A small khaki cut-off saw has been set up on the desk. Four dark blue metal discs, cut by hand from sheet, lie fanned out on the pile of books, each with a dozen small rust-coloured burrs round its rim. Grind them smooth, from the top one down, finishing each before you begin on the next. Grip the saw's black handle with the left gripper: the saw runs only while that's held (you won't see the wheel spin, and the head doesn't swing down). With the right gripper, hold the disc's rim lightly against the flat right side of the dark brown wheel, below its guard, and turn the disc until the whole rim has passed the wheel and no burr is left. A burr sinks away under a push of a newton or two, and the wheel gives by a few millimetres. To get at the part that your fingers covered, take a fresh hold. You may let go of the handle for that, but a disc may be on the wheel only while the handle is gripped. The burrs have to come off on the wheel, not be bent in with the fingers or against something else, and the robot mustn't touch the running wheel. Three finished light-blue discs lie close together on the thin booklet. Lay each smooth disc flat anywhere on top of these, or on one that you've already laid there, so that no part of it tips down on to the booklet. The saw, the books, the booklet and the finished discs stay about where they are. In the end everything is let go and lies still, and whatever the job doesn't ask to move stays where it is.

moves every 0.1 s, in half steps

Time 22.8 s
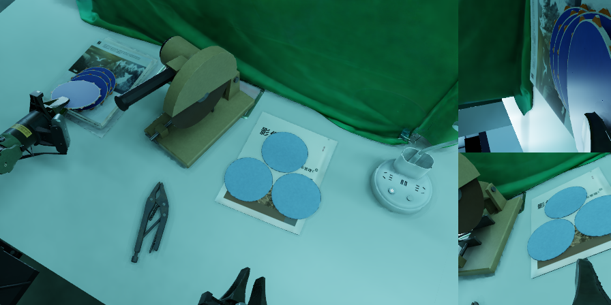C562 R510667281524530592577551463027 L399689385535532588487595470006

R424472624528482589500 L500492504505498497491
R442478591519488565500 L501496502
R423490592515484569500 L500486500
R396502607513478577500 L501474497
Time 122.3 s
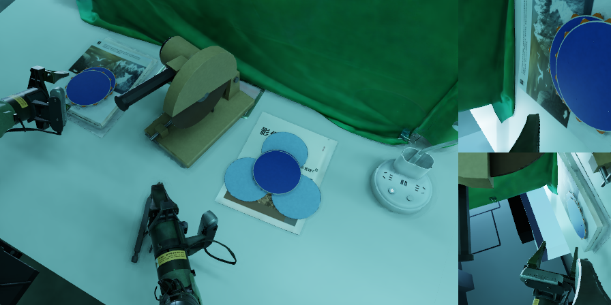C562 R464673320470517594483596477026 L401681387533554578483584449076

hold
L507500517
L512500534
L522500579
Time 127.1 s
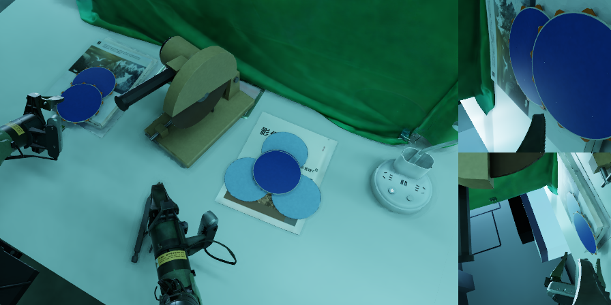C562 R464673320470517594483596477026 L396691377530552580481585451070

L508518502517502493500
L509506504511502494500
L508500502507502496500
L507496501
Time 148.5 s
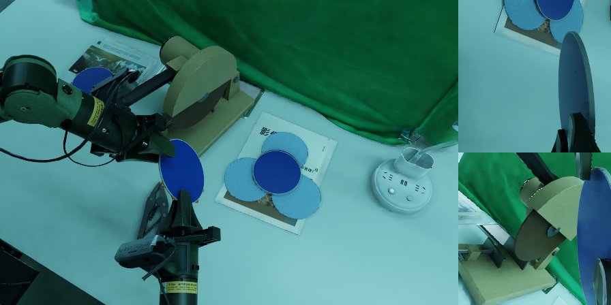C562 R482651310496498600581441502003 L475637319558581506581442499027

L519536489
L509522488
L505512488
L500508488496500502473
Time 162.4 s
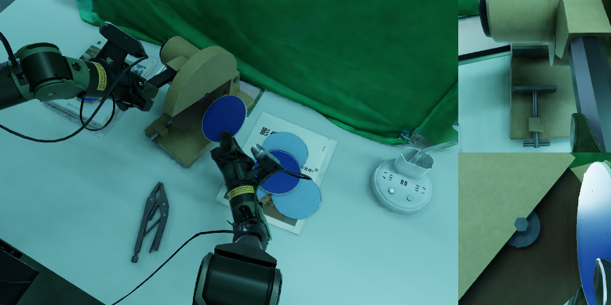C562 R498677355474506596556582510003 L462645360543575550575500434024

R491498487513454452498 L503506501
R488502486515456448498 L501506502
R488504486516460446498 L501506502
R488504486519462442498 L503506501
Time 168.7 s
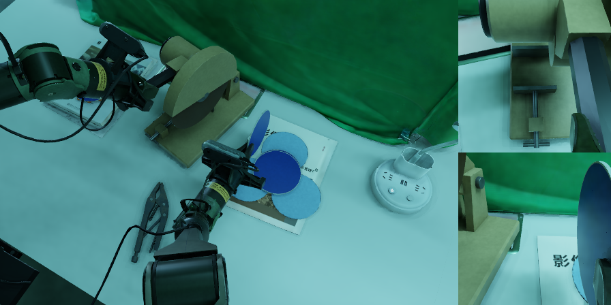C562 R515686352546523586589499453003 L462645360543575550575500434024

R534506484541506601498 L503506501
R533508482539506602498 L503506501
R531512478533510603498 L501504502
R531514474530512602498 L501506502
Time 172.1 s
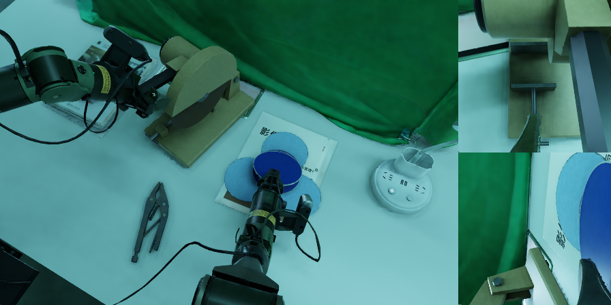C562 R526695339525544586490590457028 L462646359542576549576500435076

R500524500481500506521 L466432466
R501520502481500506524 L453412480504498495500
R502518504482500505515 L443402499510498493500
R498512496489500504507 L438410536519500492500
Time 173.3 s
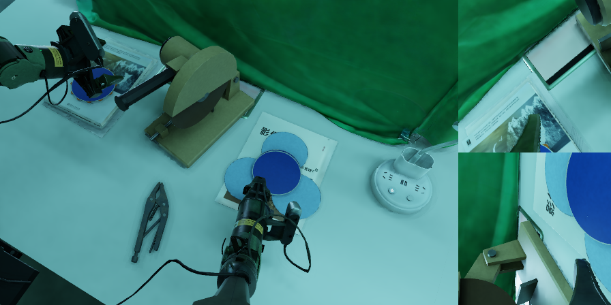C562 R514689331517547587489588455028 L436653383546563562540547422076

R321458486527460517500 L420604553551540547500
R311456475529456520500 L405604543550534550500
R312452464531454524500 L395604537552530554500
R328452452528456526500 L399586523546524550500
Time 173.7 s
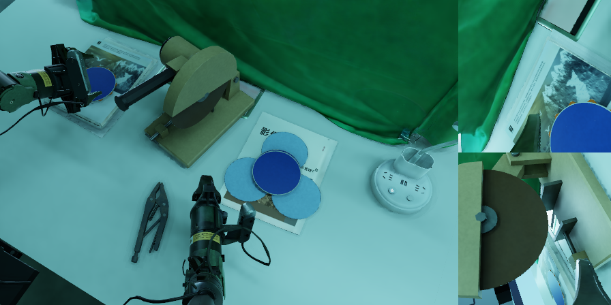C562 R485680328491530595489594469027 L419672390542559569509573432076

R389470463517470518500 L432552512534516536500
R398472460514472517500 L430544509530512538500
R418482463510476515500 L438534507523506530500
R423484462508478514500 L443534504520506528500
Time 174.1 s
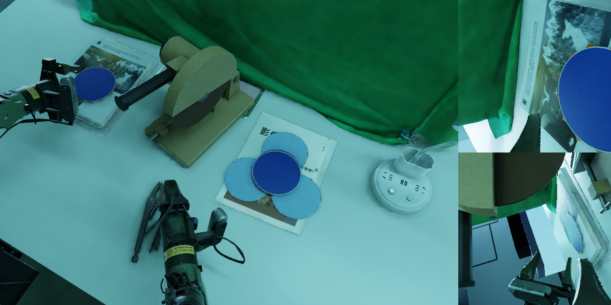C562 R469674322475519595485596477027 L407680391536555575488583445076

R453494476503486510500 L467518502511504517500
R475502484498492505500 L488506502507502508500
R487508489496494502500
R490510490496496502500
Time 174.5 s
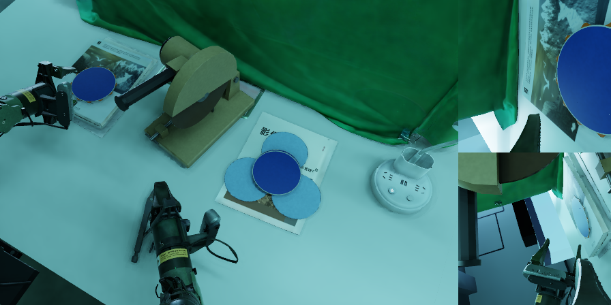C562 R465672321472516595483596479027 L404681391534554577484584448076

R490512490496496502500
R490512490496496502500
R492512493
R494510497
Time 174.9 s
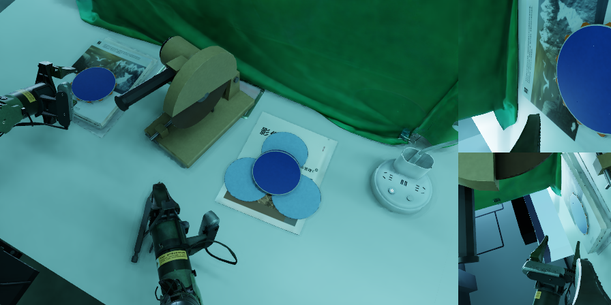C562 R465672320471516594482596478027 L404681391534554577483584448076

R496508497
R499506498
R499506498
hold
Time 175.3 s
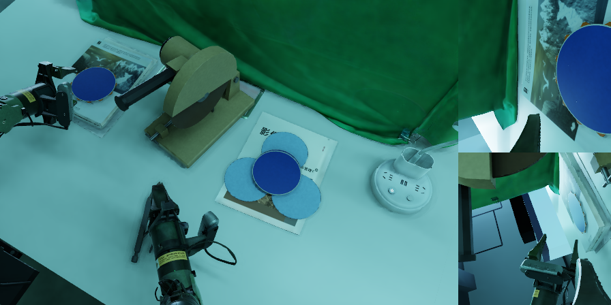C562 R464673320470517594482596477027 L404681391534554577483584448076

hold
hold
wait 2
L505500518
L510500535
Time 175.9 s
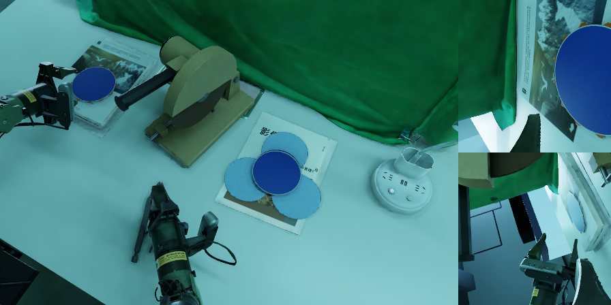C562 R464673320470517594482596477027 L404682391534554577483584448076

L522498582
L531496620501498502500
L537504646
L539514659499496503500
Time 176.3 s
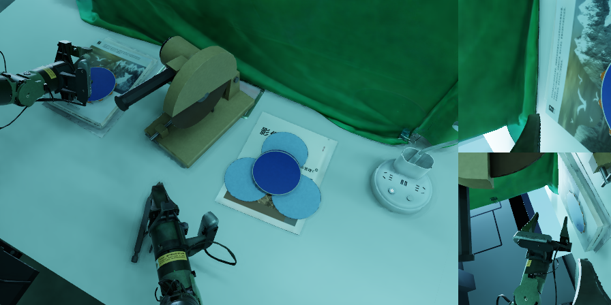C562 R464673320470517594482596477027 L412683411534553578483585449076

L530524639
L523530613
L510530568
L501530536
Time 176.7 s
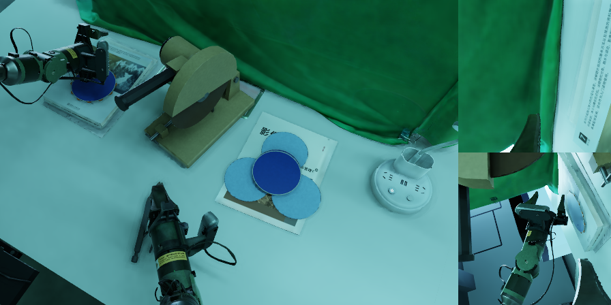C562 R464673320470517594482596477026 L416689428533554578483584449076

L495526512
L493520504
L493512504
L492514502
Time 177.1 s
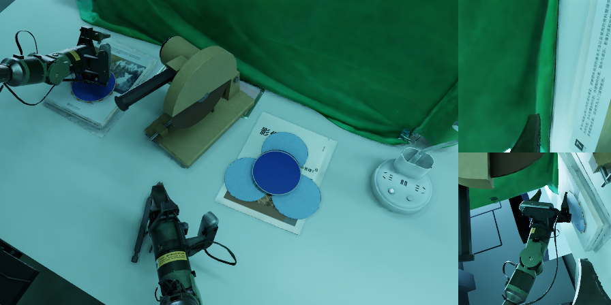C562 R464673320470517594482596477026 L416691429533553578483585450076

L489514492
L487516484
L484516470
L479516457
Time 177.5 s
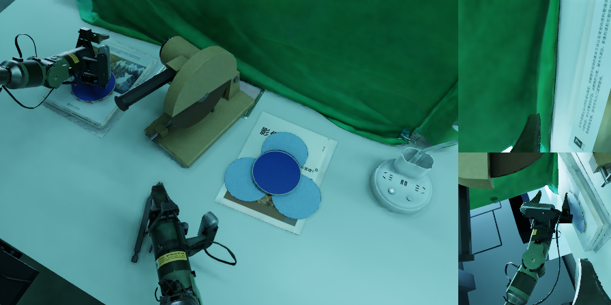C562 R464673320470517594482596477026 L415691427533551579484586451076

L480520454495498503500
L481522458495498503500
L485520460493500504500
L486518458490500503500
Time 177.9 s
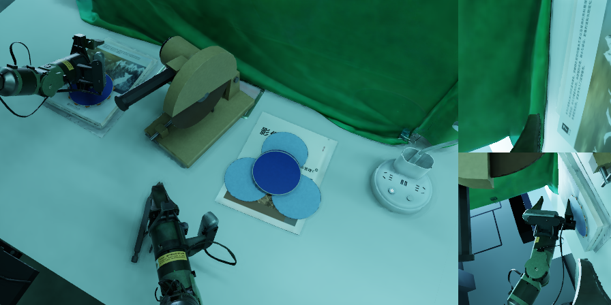C562 R464673320470517594482596477026 L413691422532550580484586452076

L493502474490500503500
L498486492492500502500
L505490522492500502500
L512492548495500503500
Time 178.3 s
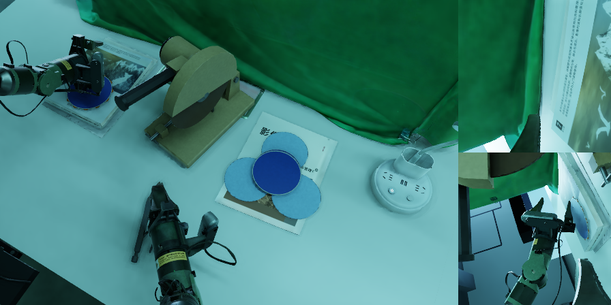C562 R464673320470517594482596477026 L413690423532553579484585450076

L510510543
L503532521
L491528484
L485518460
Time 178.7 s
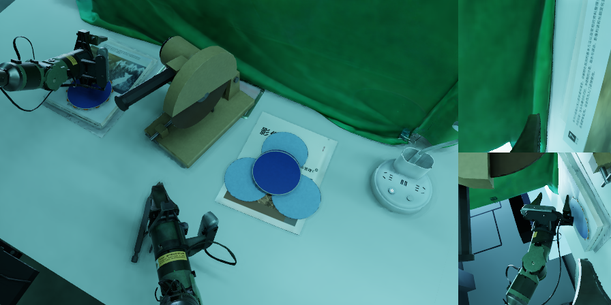C562 R464673320470517594482596477026 L414691426532551580484586451076

L477522437495500503500
L475522425492502502500
L480520434492502502500
L485518447489500501500
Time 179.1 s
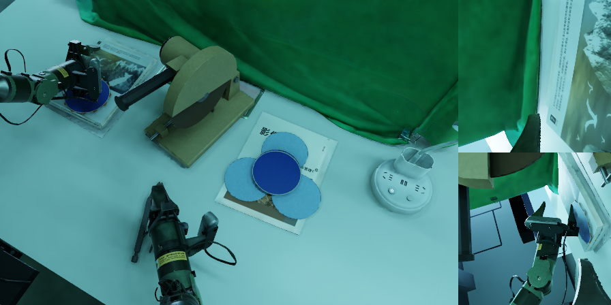C562 R464673320470517594482596477026 L411691417533550580484587452075

L492502473490500503500
L498486492490500503500
L505490522492500502500
L512492548
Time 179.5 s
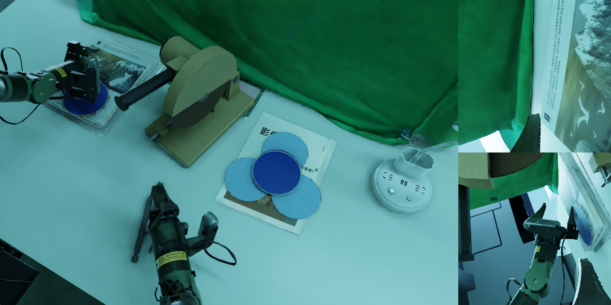C562 R464673320470517594482596477026 L412690417532553578484585449076

L510510543
L503532521
L490530485
L483518461
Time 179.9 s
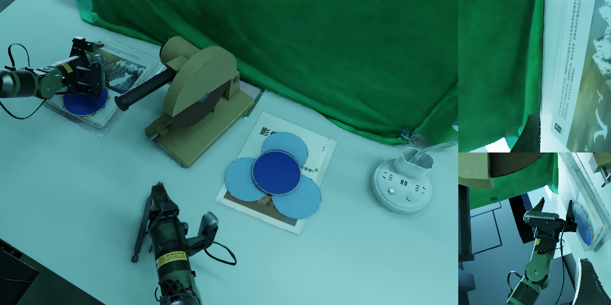C562 R464673320470517594482596477026 L413691420533551579484586452076

L475520438495500503500
L473520426493500504500
L479518436490500503500
L483518448490500503500
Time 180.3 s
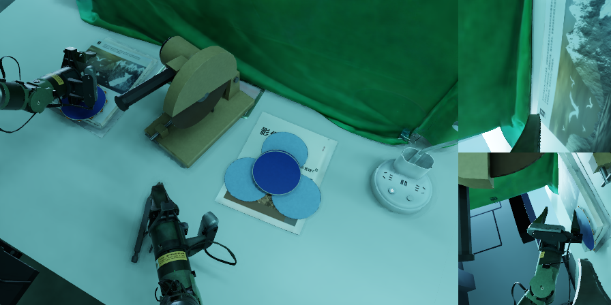C562 R464673320470517594482596477026 L410691412533550580484586452075

L490504474490500503500
L496490493492500502500
L499484498492500502500
L500476500495500503500
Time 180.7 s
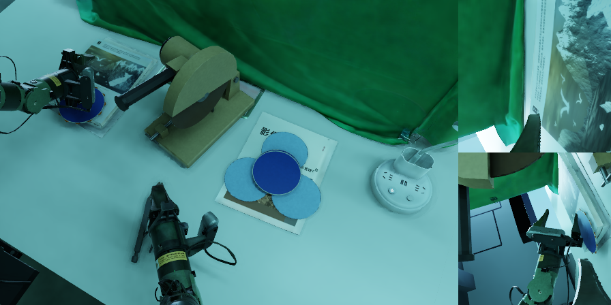C562 R464673320470517594482596477026 L409690409532553578483584449076

L490466474496500502494
L483458448498500501494
L467468397499500503500
L453484359
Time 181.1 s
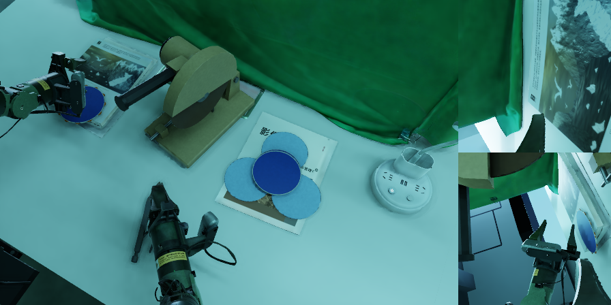C562 R464673320470517594482596477026 L406685398532555577482584448071

L448504351502502504500
L449510361508502502500
L468520408513502500500
L484528450519502497500
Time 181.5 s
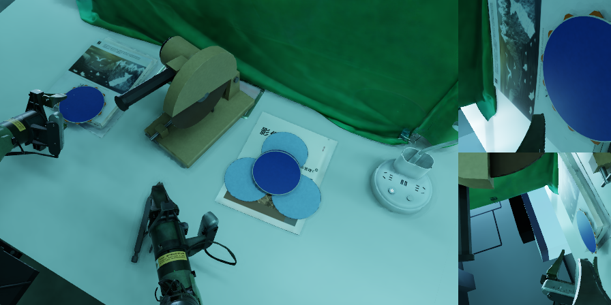C562 R464673320470517594482596477026 L398689377532554578480584450071

L497520486519500494500
L503516501517500493500
L505506504509500495500
L506502503
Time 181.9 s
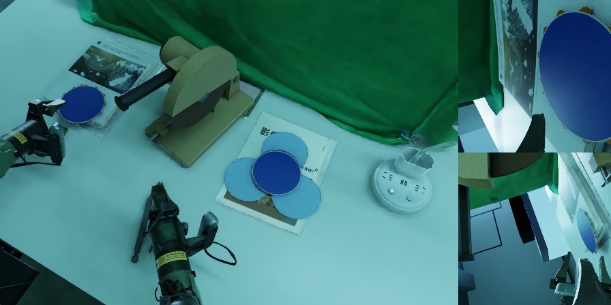C562 R464673320470517594482596477026 L398692376532547582482588457071

L504500500
hold
hold
hold
L503502505
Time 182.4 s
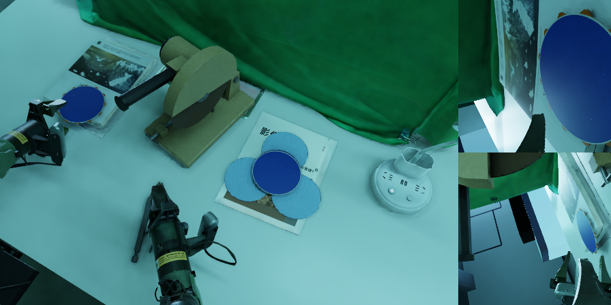C562 R464673320470517594482596477026 L398692376532547582482588457071

L504504511
L509508525502502499500
L512508539502502499500
L516508546
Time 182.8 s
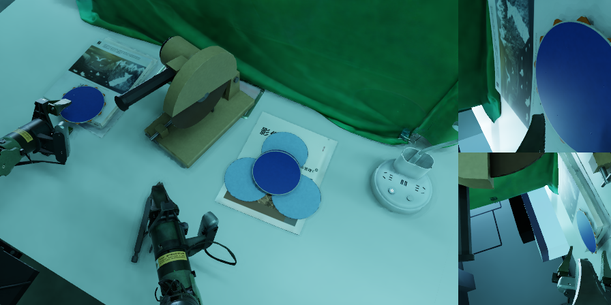C562 R464673320470517594482596477026 L400695379534548581481588456071

L515510549504502498500
L511510537
L509506529
L502496517502500499493
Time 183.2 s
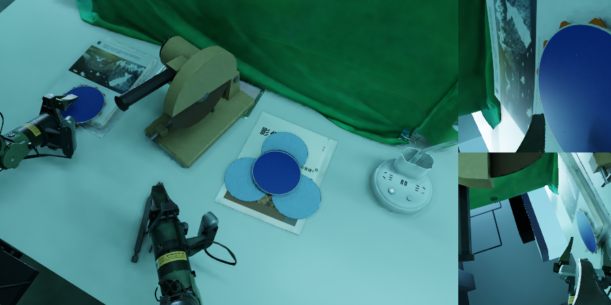C562 R464673320470517594482596477026 L401697384534547581481588457071

L500490512502498499493
L497486504505498497485
L496482502509500495488
L496476500513500495478
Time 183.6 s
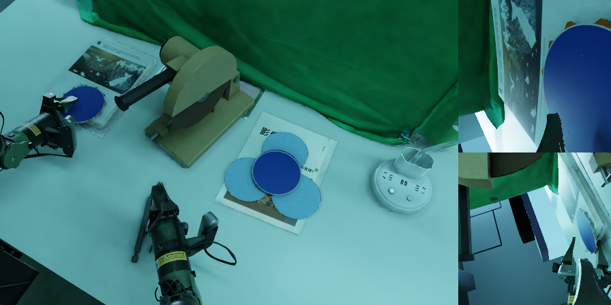C562 R464673320470517594482596477026 L402696384535545582482589459050

L495474496517500493483
L496474497519500492475
L496474500520498491482
L497478504517498493480
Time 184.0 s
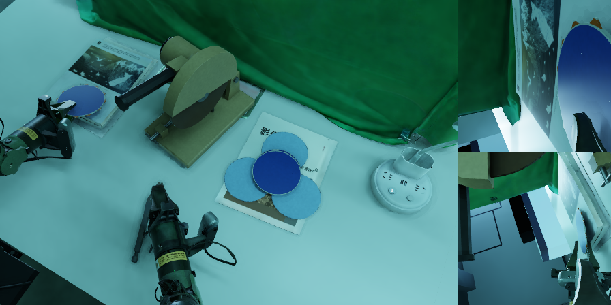C562 R464673320470517594482596477026 L401693383537536586485593467019

L497480504517498493487
L497486504511500496485
L496490505507498496490
L497492504
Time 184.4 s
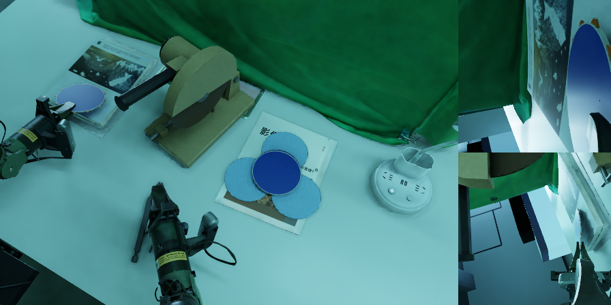C562 R464673320470517594482596477026 L401692384537531587487595471003

L497492504
L496492505
L496482502
L497474499
L516460487501508497498
L533452473498516496498
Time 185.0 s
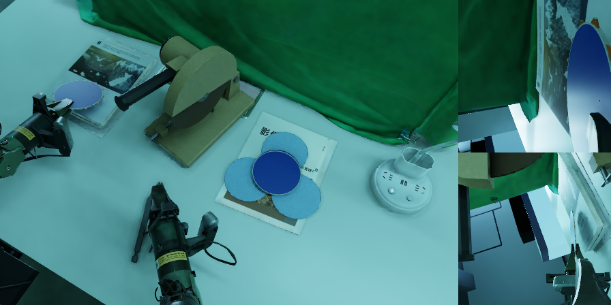C562 R464673320470517594482596477026 L402688383538529588488596473003

L575456450495534491498
L612464430494550489498
L638472407493562488498
L650474391492570486498
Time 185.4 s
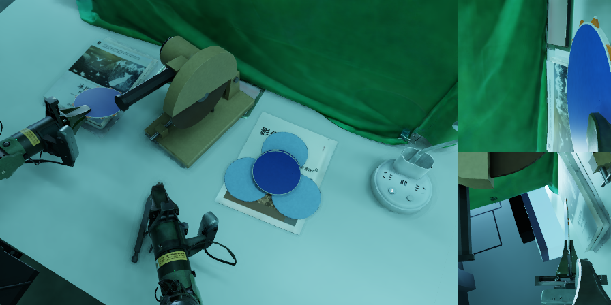C562 R464673320470517594482596477026 L420682372562529573488596473003

L646472375492572486498
L638468368492574486498
L620466369493570488498
L601466372495564491498
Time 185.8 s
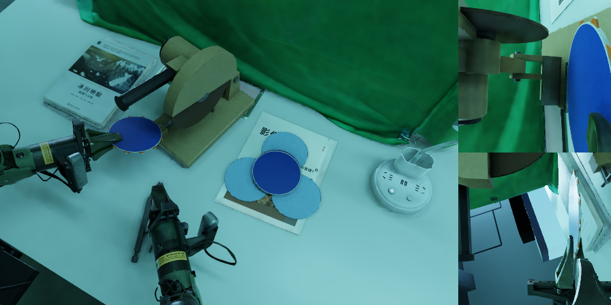C562 R464673320470517594482596477026 L439680353586526544484595473003

L571472400497548495498
L548478429498534496498
L527484465501518497498
L515488485502508499498
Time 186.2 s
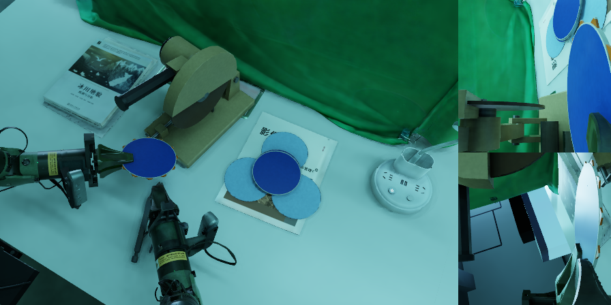C562 R464673320470517594482596477026 L449677339594525522481595474003

L508488498
L506488503
L506488503
L505490504
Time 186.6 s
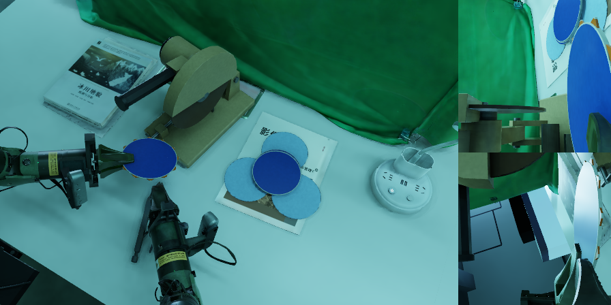C562 R464673320470517594482596477026 L449677339594525521481595475003

L504492503
L503496501
L501498502
L500498500
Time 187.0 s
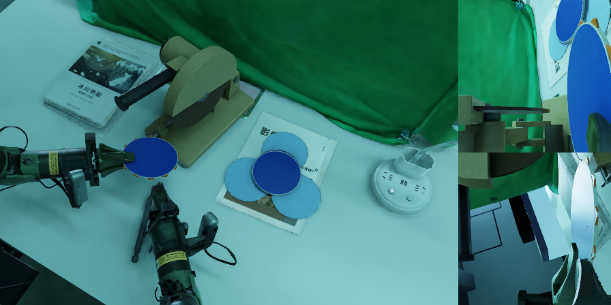C562 R464673320470517594482596477026 L449676339595524521481595476003

hold
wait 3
R498500508
R495502516
R491506537
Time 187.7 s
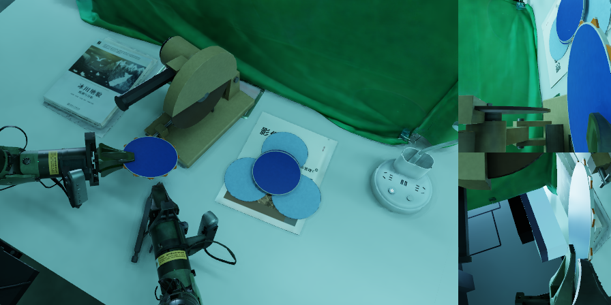C562 R464674321470517594482596477026 L449676339595524521481595476003

R486506553498500501500
R482508560
R482510560
R486510546
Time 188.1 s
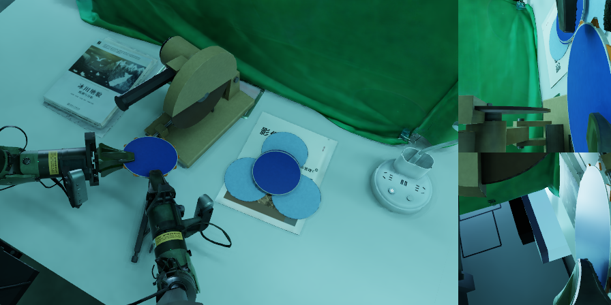C562 R461675330470517594483596477026 L449676339595524521481595476003

R490508533
R493506517
R496502509
R497502506498502501473
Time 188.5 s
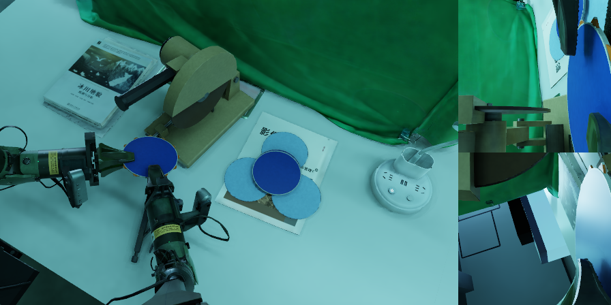C562 R460676332470517594483596477019 L449676339595524521481595476003

R498500505498500501473
R498500505498500501488
R500502504
R499502503
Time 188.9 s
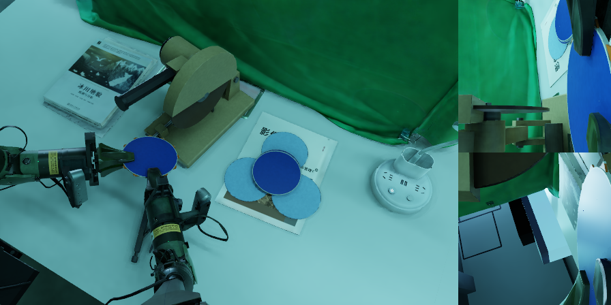C562 R460676332470517594482595477003 L449676339594525521480595476003

R499502503
L502498499499502498524
L502500499499502498524
L502500499502502499516
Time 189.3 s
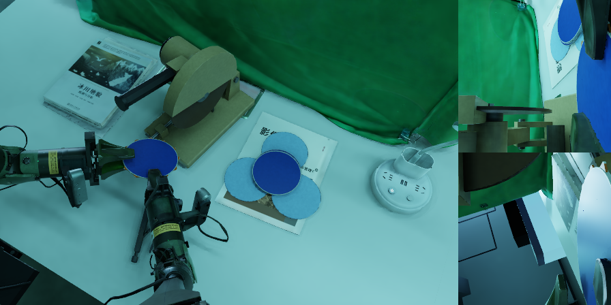C562 R460677333470520593483595474003 L450675339595524521481595476024

R498490501
R498488501 L498504501
R498488501 L498504501
R498490501 L498504501
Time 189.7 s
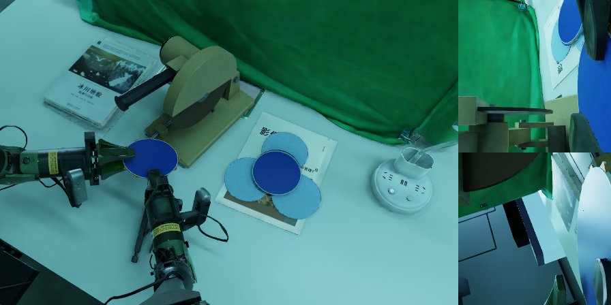C562 R460677333470520593483595474003 L450675339595524521481595476025

R498490501 L488502500
R501490502 L478498498
R501492502 L458492493495496503500
R500494500 L441486489491494505500
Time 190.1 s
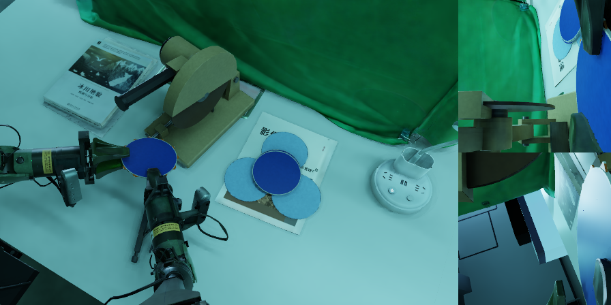C562 R460676333469518593483595476003 L446673339595523521482596477025

R501496502 L441486496480482513531
L447488506470472521531
R511500492500508496498 L459482525450450521517
R521498484502514492497 L468472538436436517500
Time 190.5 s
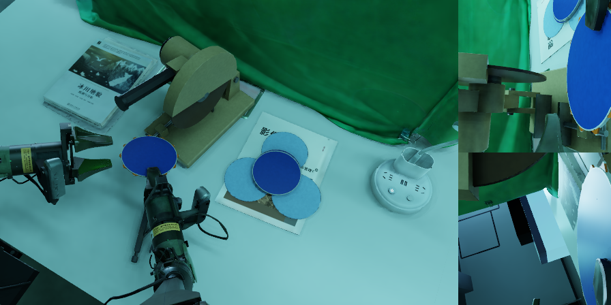C562 R461676333471518594483596477003 L439669340588535531480589459055

R550496459501528481498 L481452545424422503500
R574496439501540472498 L489438542417410493500
R602492444500554463498 L497436524419416485500
R579494466500542475498 L497450511439432483500
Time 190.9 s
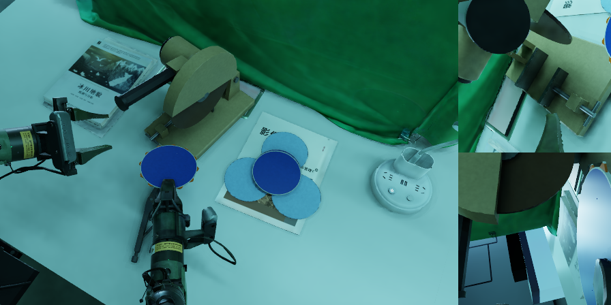C562 R472675326494519598494598480003 L440658344573549548509563423055

R588490477499546473498 L500442504438428474500
R590480526503558476498 L506418494433420466500
R600470571505572477498 L512398484423408455500
R599474610507582487498 L516414487427414462500
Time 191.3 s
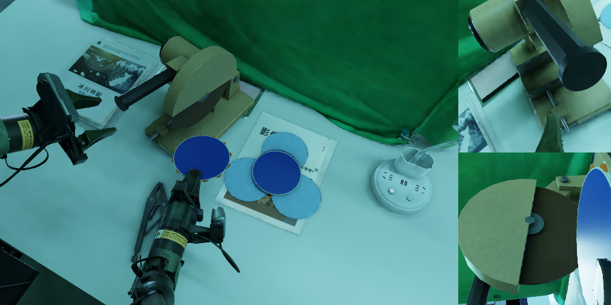C562 R484671330522516596500599483003 L443644343563552557547533418055

R593486625503584494498 L518434495433422473500
R577514613496576505498 L534474525448448496500
R565534594491568509498 L549504548458468511500
R531542570491546512498 L559534566468488520500
